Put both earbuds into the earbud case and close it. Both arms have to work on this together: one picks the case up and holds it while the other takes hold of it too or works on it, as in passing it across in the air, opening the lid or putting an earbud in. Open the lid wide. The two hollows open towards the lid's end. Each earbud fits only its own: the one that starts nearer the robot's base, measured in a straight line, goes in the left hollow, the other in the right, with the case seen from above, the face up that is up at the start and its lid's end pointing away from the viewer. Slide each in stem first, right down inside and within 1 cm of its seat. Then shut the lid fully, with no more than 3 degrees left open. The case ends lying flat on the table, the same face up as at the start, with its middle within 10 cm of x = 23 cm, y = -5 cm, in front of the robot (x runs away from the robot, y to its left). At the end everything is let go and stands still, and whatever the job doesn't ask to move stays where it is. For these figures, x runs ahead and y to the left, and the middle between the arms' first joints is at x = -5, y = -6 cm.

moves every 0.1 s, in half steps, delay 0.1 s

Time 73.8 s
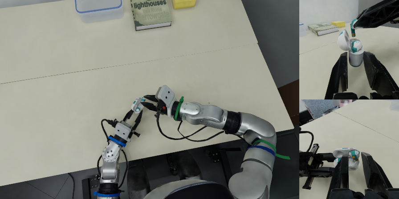C575 R493659298413537532541519589018e577635267 L491668293549503587587504450021e467662206

R493482503 L502496500
R494484501
R496484501
R498490502
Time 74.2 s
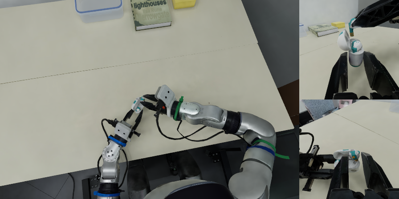C575 R492658298413536533541519589018e577635268 L491668293550503587587504450021e467662206

R500496502
hold
hold
hold
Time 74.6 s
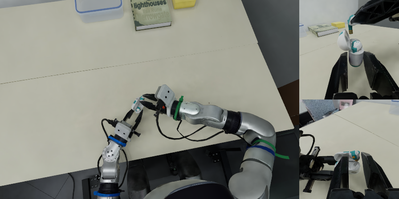C575 R492657298412535533541518590018e577635268 L491668293550503587587504450021e467662206

R500504500
R502506498500498498500
R501512496
R501518496
R503518497
R501518494
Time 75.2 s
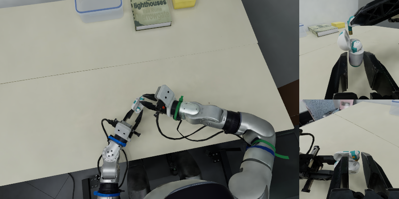C575 R492658299412535533540517590018e577635268 L491668293550503587587504450021e467662206

R501514494
R501514496
R501510496
R501510496
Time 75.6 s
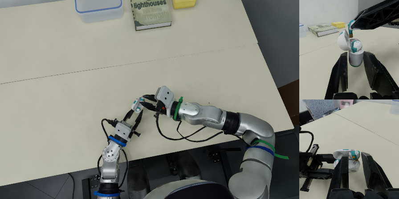C575 R492659298412535533540516590018e577636267 L491668293550503587587504450021e467662206

R501510496
R501510496
R501506496
R500504498
